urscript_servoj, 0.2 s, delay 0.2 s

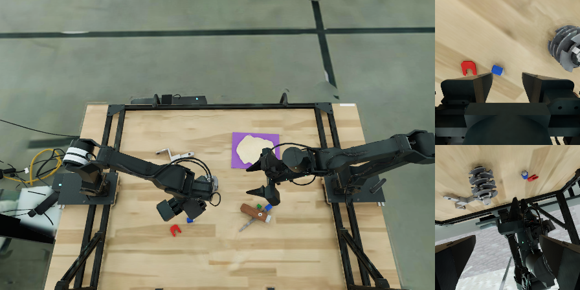R joints 3 66 36 0 -2 15, -21 -95 190, -7 86 -50, -97 6 25, 80. L joints -13 105 76 -57 3 45, -72 115 91, -7 -6 -100, 57 -82 1, 44. Camera -291 4 1042, 43 1 -91, -1 -100 -1
servoj([0.0565, 1.1559, 0.6285, 0.0072, -0.0358, 0.2649]) # right
rq_move(0) # right
servoj([-0.2238, 1.8409, 1.3338, -0.9891, 0.0552, 0.7862]) # left
rq_move(115) # left

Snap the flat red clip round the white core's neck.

servoj([-0.0614, 1.5808, 0.5006, 0.7600, -0.1778, 0.0882]) # right
servoj([-0.4411, 1.7101, 1.0068, -0.7133, 0.0931, 0.5918]) # left
rq_move(113) # left
